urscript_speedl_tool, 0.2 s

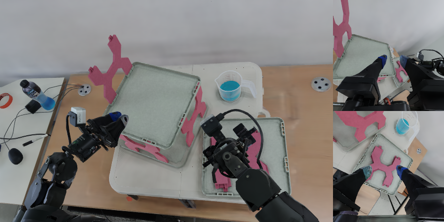R -13 812 330, -3 83 56, 85 -27 45, 60. L -278 655 366, 66 19 72, 72 -44 -54, 34. Camera 993, -20 86 48, 97 23 0

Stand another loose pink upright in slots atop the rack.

speedl(in_tool([-0.077, 0.011, 0.013, 0.03, -0.16, 0.33]), a=5) # right
rq_move(89) # right
speedl(in_tool([0.006, 0.043, 0.014, -0.13, -0.07, -0.06]), a=5) # left
rq_move(162) # left
